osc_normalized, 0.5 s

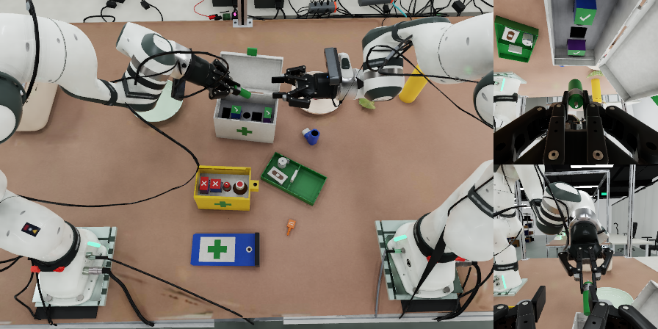R 399 -89 282, 0 100 -3, 100 0 -4, 55. L 434 26 239, 0 -79 -61, 100 -3 4, 23. Camera -231 7 1070, 44 -1 -90, -3 -100 0

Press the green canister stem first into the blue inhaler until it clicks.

[0.002, 0.005, -0.002, 0.004, -0.007, 0.003, -0.24, -0.041, 0.063, 0.103, -0.557, 0.053, 0.019, 0.99]
